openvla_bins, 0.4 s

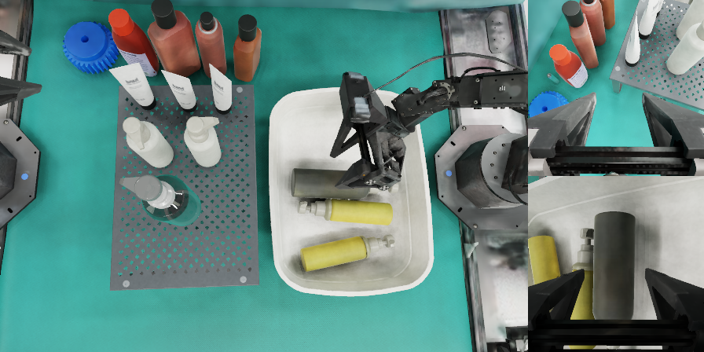R 133 -16 633, -56 46 69, 0 -83 56, 64. L -290 -129 431, 65 -13 75, 36 92 -16, 46. Camera 691, 5 -18 -98

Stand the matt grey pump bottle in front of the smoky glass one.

123 134 136 128 126 131 255 128 128 128 128 128 128 181
